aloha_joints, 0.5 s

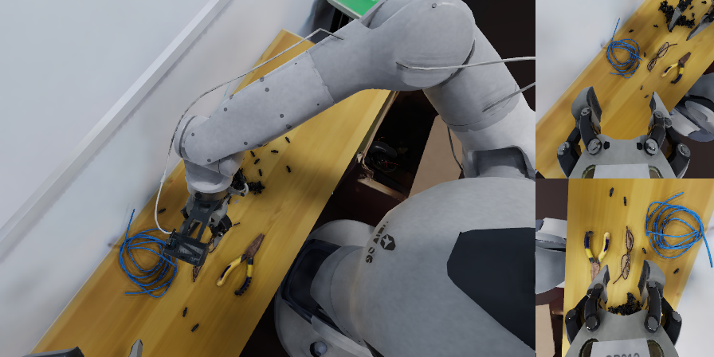R joints -147 96 131 -76 24 -42 20, 403 134 121, -10 53 -84, 98 19 0, 51. L joints -83 -42 114 -107 -1 -42 7, 406 362 205, 46 -53 -71, -75 -66 0, 87. Camera 247 128 752, 17 -27 -95, -85 -53 0
[-1.444, -0.735, 1.998, -1.868, -0.022, -0.736, 0.130, 0.69, -2.563, 1.669, 2.287, -1.328, 0.423, -0.740, 0.351, 0.41]

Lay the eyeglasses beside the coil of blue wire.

done
